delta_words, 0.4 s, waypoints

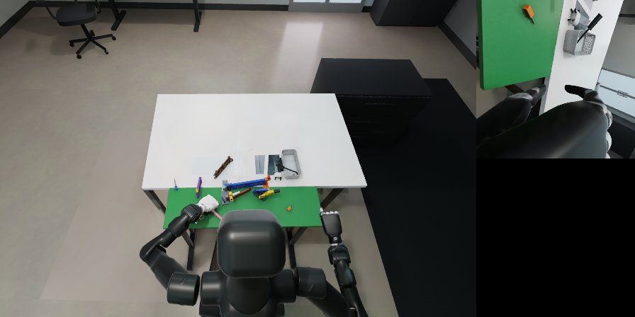R 397 1079 420, -6 60 80, -19 -79 58, 24, tips 2 91 167, 2 135 185, -10 96 122, -27 101 119, -48 106 117. L -131 1243 488, 0 100 0, 67 0 74, 27, tips -4 101 164, -3 148 172, 7 110 114, 24 113 115, 42 111 114. Camera 1249, 1 83 56, 100 -1 0

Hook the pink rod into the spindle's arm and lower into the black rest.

R right 0 open 6t500501500i500499500 L down 2 tipaway 0 close 3t500499500i500501500
